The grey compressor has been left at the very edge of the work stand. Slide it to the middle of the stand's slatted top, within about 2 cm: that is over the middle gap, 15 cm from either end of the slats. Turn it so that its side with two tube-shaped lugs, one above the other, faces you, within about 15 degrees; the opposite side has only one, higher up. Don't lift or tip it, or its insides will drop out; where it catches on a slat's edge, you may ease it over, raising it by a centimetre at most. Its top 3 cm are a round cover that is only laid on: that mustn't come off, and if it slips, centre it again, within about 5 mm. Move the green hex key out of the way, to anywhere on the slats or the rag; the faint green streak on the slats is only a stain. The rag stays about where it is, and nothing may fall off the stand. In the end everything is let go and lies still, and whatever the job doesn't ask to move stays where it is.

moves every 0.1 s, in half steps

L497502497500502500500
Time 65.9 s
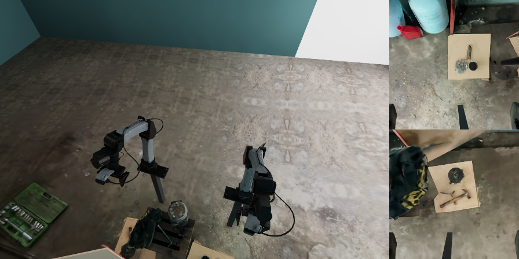C549 R392753380486589457404499529098 L556751321486590458406501534098

L487504490502512499500
L471508480503524497500
L450514465505540496500
L424516457505556496500
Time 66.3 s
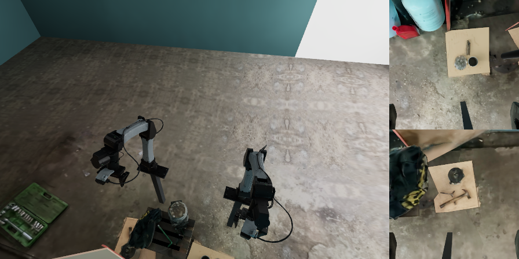C549 R392753380486589457404499529098 L552755317485592464410502544098

L405518452503570497500
L390524452502582499500
L374534453500592500500
L359544457499600503500
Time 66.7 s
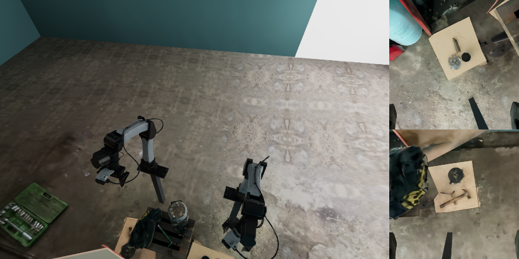C549 R392753380486589457404499529098 L535762310475594477434501575098

L346554467500606504500
L337562478500610509500
L335570492499610513500
L335578507500610515500
